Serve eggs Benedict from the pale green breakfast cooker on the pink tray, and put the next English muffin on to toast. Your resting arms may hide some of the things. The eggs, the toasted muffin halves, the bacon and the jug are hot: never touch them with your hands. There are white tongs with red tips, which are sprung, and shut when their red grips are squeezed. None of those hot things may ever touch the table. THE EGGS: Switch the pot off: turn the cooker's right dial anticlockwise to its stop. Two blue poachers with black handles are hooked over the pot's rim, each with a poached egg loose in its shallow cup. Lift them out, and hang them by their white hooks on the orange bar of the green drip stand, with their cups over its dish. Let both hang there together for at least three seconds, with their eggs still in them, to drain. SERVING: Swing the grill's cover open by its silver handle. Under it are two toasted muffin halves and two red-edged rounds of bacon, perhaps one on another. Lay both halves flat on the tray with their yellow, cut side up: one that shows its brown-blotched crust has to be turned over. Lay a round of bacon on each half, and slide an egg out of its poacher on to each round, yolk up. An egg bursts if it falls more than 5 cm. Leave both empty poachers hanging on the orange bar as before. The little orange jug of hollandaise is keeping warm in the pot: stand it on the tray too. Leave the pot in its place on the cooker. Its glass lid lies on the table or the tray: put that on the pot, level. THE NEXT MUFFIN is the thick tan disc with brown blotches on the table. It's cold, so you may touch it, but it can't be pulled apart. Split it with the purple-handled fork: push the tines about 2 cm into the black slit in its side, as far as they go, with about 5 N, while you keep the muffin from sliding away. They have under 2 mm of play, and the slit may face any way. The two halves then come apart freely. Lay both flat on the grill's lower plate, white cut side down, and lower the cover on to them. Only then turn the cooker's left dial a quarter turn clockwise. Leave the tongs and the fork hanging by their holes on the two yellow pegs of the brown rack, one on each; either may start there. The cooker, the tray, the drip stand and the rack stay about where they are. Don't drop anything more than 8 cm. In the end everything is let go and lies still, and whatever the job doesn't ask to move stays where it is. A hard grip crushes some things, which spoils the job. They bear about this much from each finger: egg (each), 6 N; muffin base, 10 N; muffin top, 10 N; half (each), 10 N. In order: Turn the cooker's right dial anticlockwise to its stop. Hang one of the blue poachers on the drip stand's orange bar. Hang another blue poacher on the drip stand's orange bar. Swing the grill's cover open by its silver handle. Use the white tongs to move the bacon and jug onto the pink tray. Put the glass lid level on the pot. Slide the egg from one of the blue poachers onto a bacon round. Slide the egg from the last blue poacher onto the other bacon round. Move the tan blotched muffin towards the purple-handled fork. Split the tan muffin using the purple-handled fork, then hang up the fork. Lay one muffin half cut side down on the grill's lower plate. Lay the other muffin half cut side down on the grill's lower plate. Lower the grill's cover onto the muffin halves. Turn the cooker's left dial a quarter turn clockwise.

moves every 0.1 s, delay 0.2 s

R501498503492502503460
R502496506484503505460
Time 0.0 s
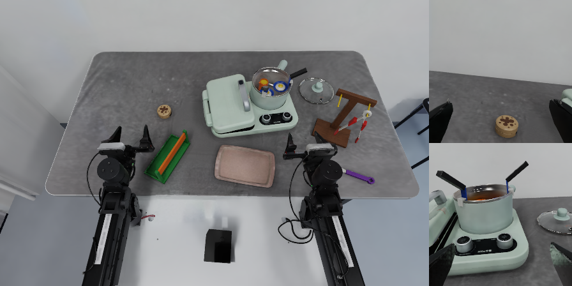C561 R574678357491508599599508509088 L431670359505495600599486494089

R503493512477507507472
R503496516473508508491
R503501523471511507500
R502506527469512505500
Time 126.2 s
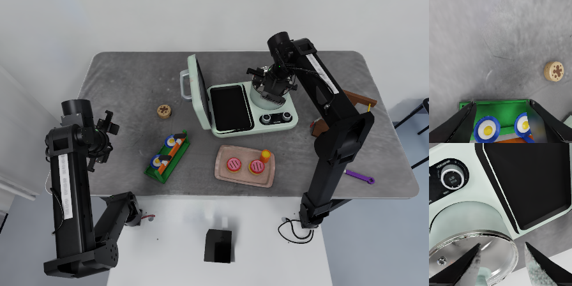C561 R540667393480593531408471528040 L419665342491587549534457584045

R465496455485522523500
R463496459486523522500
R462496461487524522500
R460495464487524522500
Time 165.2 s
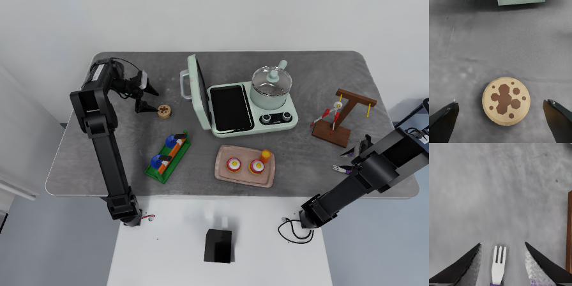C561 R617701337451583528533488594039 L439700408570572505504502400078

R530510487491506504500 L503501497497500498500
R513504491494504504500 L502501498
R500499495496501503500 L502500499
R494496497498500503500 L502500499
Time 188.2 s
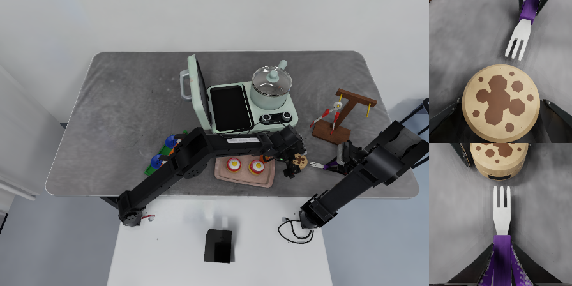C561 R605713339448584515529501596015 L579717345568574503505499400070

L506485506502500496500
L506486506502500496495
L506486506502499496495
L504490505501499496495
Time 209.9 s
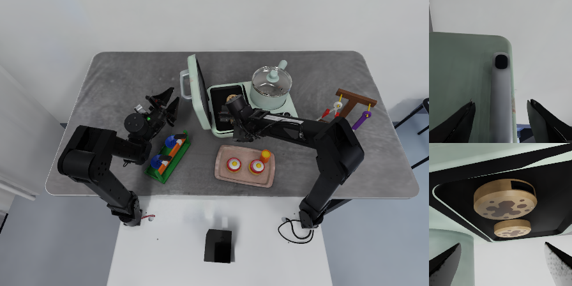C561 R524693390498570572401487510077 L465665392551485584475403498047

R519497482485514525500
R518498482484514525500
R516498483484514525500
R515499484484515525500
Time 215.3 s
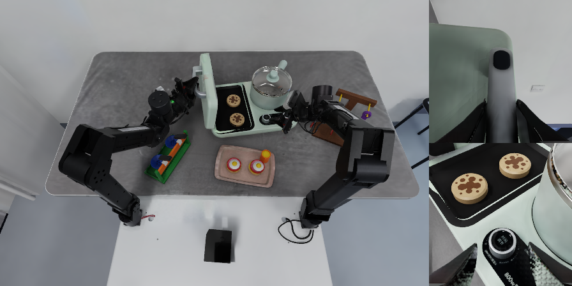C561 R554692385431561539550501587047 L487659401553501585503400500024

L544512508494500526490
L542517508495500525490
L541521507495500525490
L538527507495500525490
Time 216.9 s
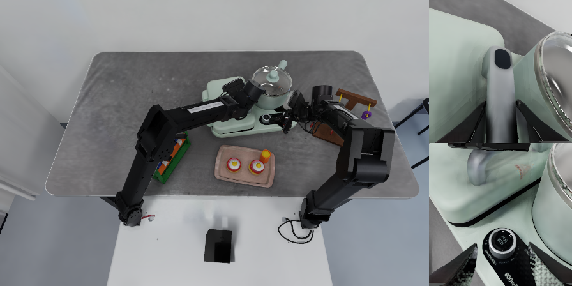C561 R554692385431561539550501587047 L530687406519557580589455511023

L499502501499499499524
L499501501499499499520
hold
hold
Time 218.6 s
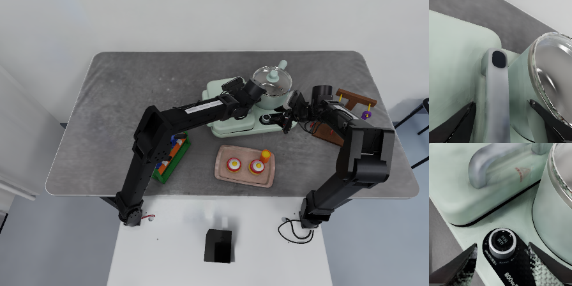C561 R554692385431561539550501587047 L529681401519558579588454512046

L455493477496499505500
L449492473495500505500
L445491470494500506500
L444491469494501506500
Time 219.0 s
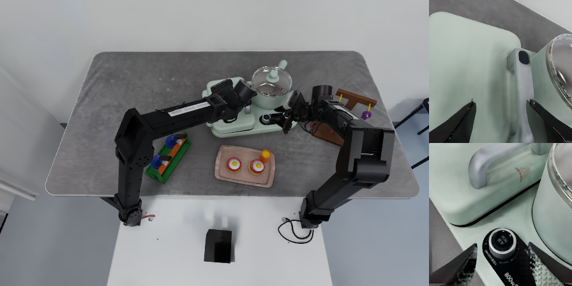C561 R554692385431561539550501587047 L516678394516562577590459515046

L443493468494501507500
L444493467494501507500
L444493467493501507500
L443493467493502507500
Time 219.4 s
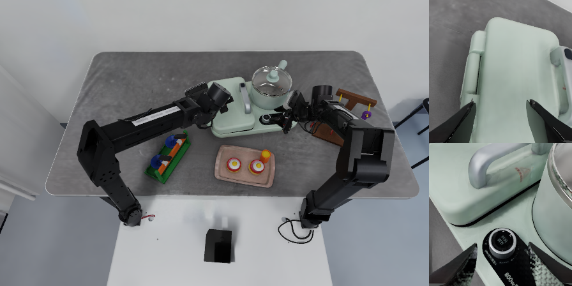C561 R554692385431561539550501587047 L495675383511569572592466518046

L442494467493502507500
L443494467493502508500
L443494466493502508500
L443494466493502508500
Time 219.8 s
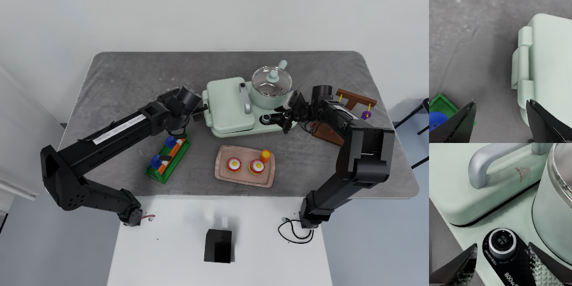C561 R554692385431561539550501587047 L473672372506575566595475520046

L443494466493502507500
L443494466493502507500
L444495465493503508500
L445495465492503508500
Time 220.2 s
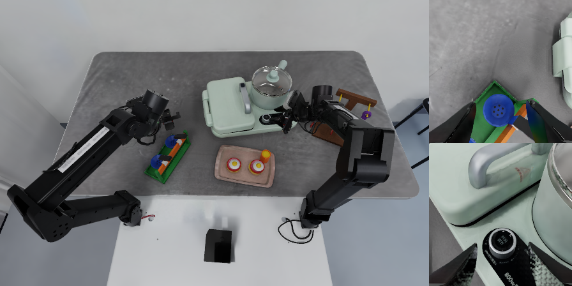C561 R554692385431561539550501587047 L451668360500580560596484522046

L448495466492503507500
L451494467493504507500
L460495473495505506500
L468496478496506505500
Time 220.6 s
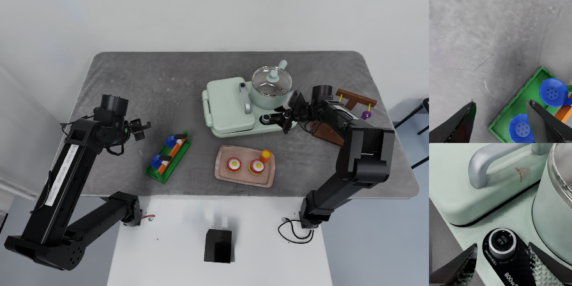C561 R554692385431561539550501587047 L429666349492585552597494525046

L485497488498506502500
L498497495500505501500
L503498499501503500500
L502498499
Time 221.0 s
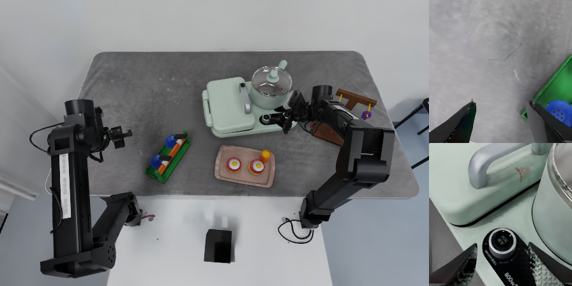C561 R554692385431561539550501587047 L418665342489587548598500522046

L501498499
L501498499
hold
hold
hold
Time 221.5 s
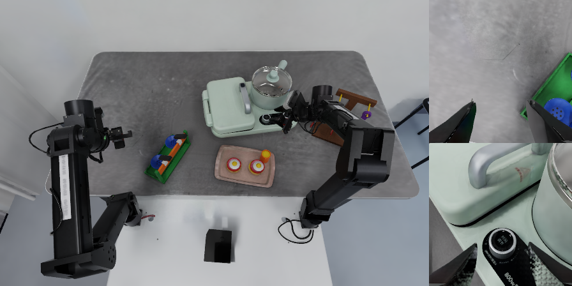C561 R554692385431561539550501587047 L418665342489587549598500521046

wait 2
R496508503
R491516506
R489519507
R491517507
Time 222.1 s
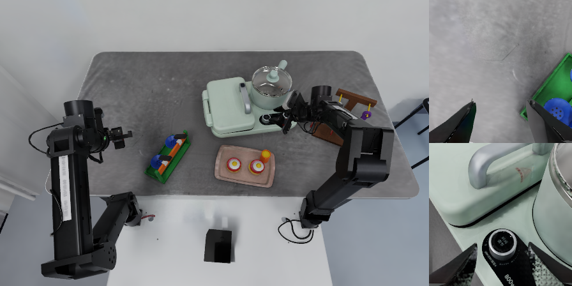C561 R553693385431561539549500587047 L418665342490587549598500521046

R493513507
R494512506
R497508505
R500504503
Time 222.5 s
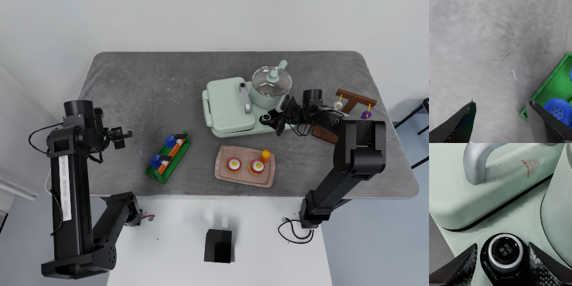C561 R549699387430561539549501587047 L418665342490587549598500521046

R501502502500501500479
R501502501499501500479
R501502501499501500487
R501501499499500500493
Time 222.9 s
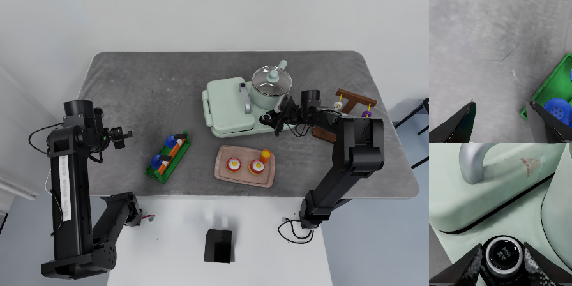C561 R548700388431560539549500587033 L418665342490587549598500521046

R500501499499500500493
R500502499499500500493
R501501499499501500467
hold
hold
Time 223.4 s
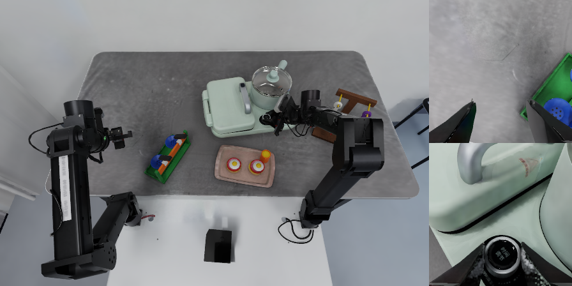C561 R548700388431560539549500587033 L418665342490587549598500521046

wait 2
R501501500498508498490
R501501500496516496490
R501501501494523494490
R501501501494527494490
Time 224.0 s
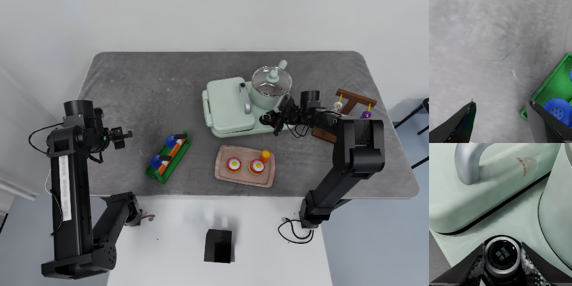C561 R549700388436562544557500582033 L418665342490587549598500521046

R502501501494529495490
R502501501495529496490
R502501500494528496490
R502500500493527496490
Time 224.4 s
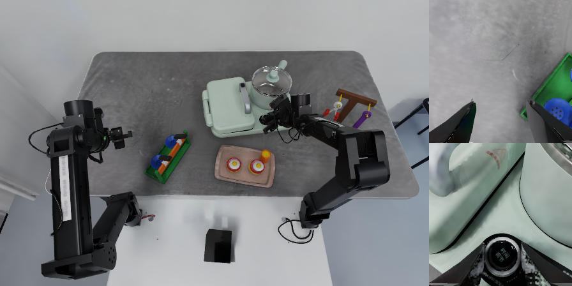C561 R549700389459570558582501557033 L418665342490587549598500521046

R502501499491523496490
R502501499490519495490
R501501498494511497490
R501500498498504498490
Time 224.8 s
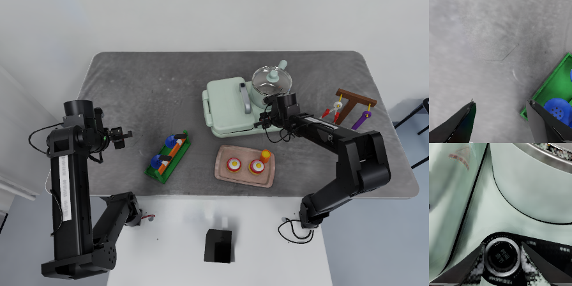C561 R549701389478577560595502532033 L418665342490587549598500521046

R500500498500499498514
R499500498500498498514
R500500498500498498513
R499496503
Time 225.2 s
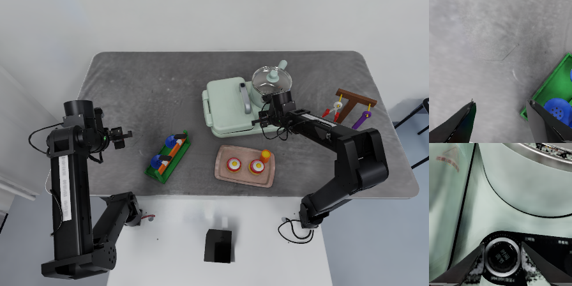C561 R550701388483579558597502525038 L418665342490587549598500521046

R499496504
R499496503
R500497503
R500498502504494501500
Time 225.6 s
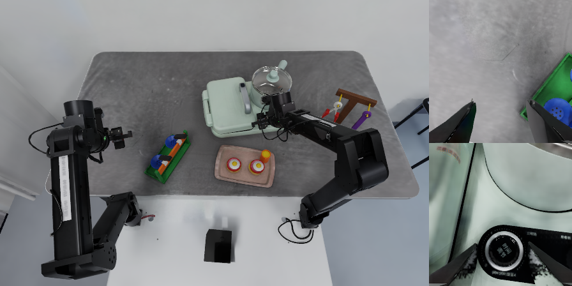C561 R549701388483580558597501526046 L418665342490587549598500521046

R500499502507488503500
R498499501509479504500
R496498500509473504500
R495498500508469504500
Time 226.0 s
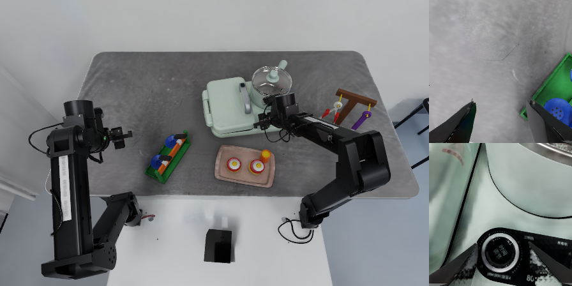C561 R550701388477576560594501535046 L418665342490587549598500521046

R495498498507466505500
R495500497507467506500
R494499496507468506500
R494499495505473506500
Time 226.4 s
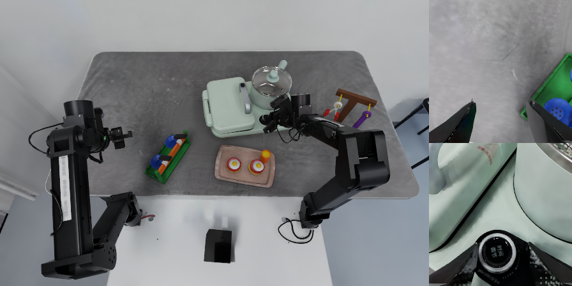C561 R550701389452569554576501565046 L418665342490587549598500521046

R495499495503478506500
R496500495501487504500
R497501495500493502500
R497500496499497502500
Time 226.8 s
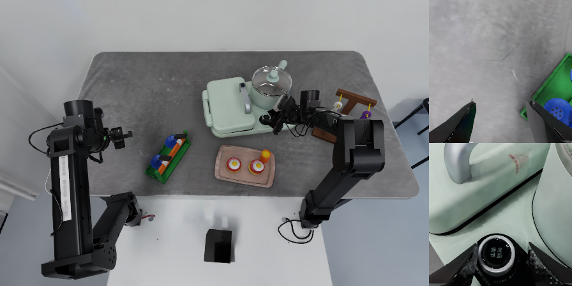C561 R549701389434562542554500584046 L418665342490587549598500521046

R497500497
R498500497
R498500497
R499500497
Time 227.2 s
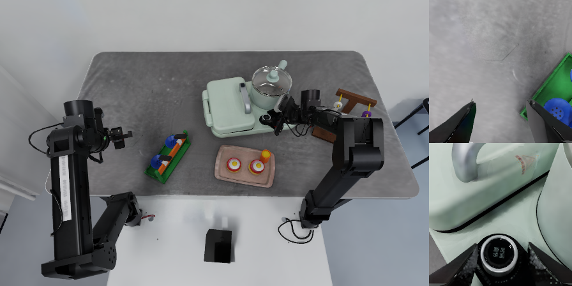C561 R549701389432561540550500586046 L418665342490587549598500521046

hold
hold
hold
hold
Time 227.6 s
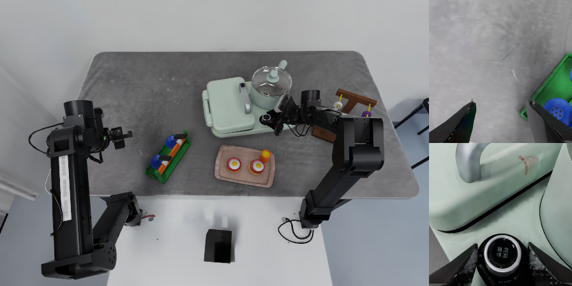C561 R549701388431561539550501587046 L418665342490587549598500521046

R500500500500500500479
R500500500500500500479
R500500500500500500488
R499500500500500500493
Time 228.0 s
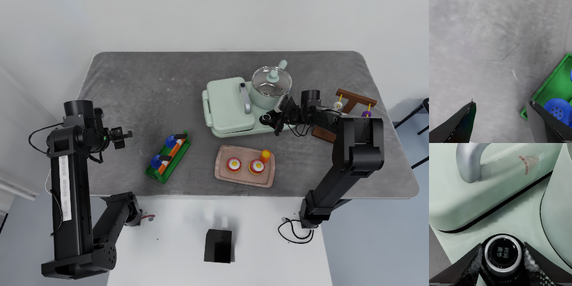C561 R549701388431561539550501587033 L418665342490587549598500521046

R499500500500500500493
R500500500500500500493
R500500500500500500467
hold
hold
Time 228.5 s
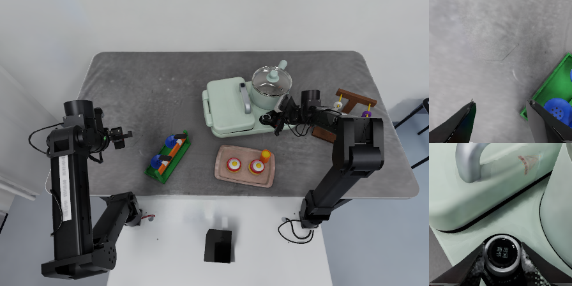C561 R549701388431561539550501587033 L418665342490587549598500521046

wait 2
R500500500499508498490
R500500500497515496490
R501500501495523494490
R502500501494527494490
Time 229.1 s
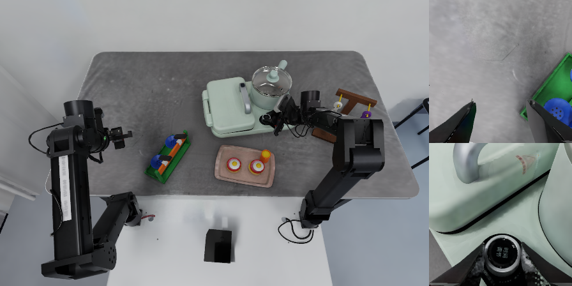C561 R549701388436563544557501582033 L418665342490587549598500521046

R502500501494529495490
R502500501495530496490
R502500501494529496490
R502500500493528496490
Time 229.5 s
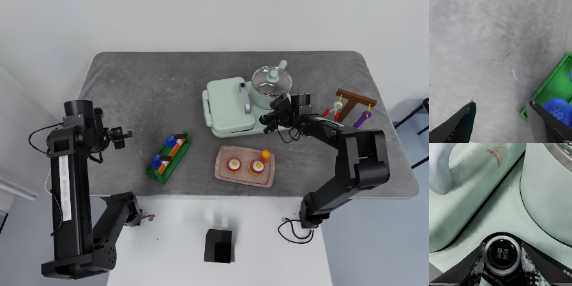C561 R549701389459570558582501557033 L418665342490587549598500521046

R502500500491524496490
R502500499491521496490
R502500499494512498490
R502500499498505499490
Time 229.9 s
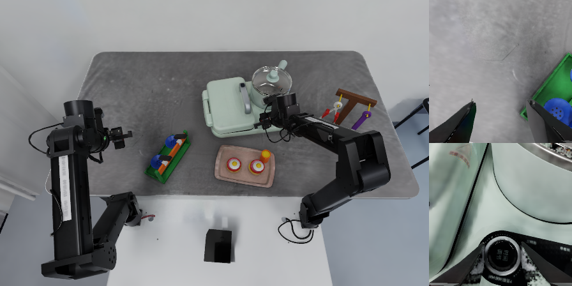C561 R550701389478577560595501533033 L418665342490587549598500521046

R501500499499501499514
R500500499500501499514
R501500499500501499513
R502498501
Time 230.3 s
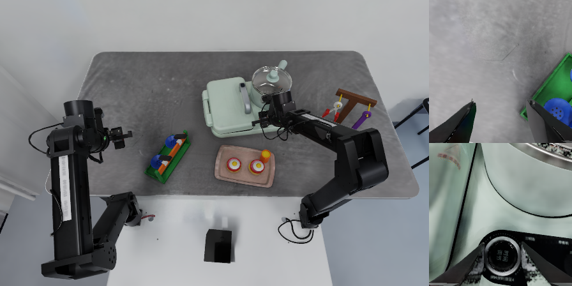C561 R549701388483580558596501527044 L418665342490587549598500521046

R502498502
R502499501
hold
hold
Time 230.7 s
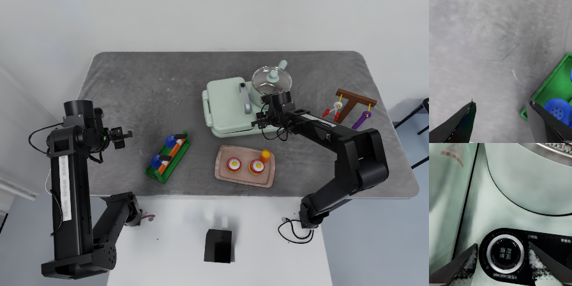C561 R549701388483580558596501527046 L418665342490587549598500521046

hold
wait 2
R501491497
R502482493
R503478490
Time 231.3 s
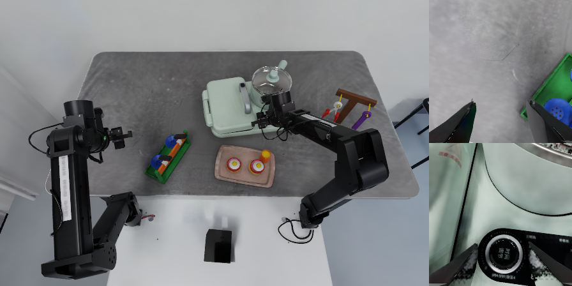C561 R549700388484579559597500526046 L418665342490587549598500521046

R503479489
R513482481497503499500
R521483473496507499500
R531481463495511499500
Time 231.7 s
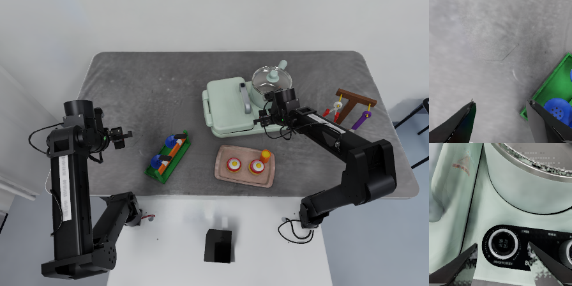C561 R551692385484579559597501526046 L418665342490587549598500521046

R537480457494513500500
R540479453494515500500
R541479451494515499500
R541479450493515499500
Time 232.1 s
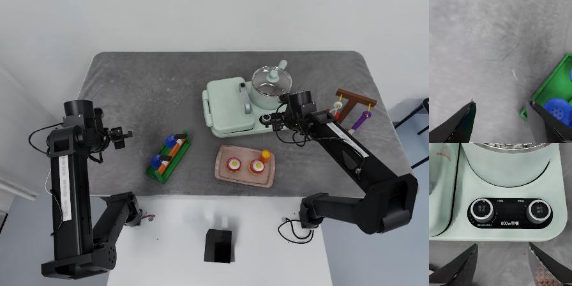C561 R561683372491580559599502513046 L418665342490587549598500521046

R541477450493515499500
R538477451493514499500
R537478451493513499500
R531482458494511500500
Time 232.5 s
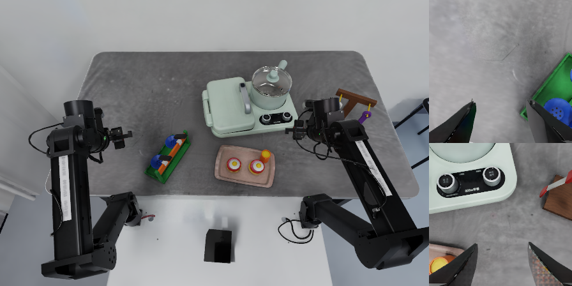C561 R578672352504584554600501490046 L418665342490587549598500521046

R523485465495508500500
R511493479497503500500
R502498490
R498500497
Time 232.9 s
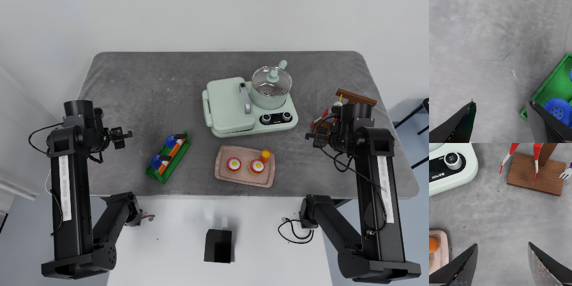C561 R587666341511586550597500477046 L418665342490587549598500521046

R499500498
R499500498
R499500498
hold
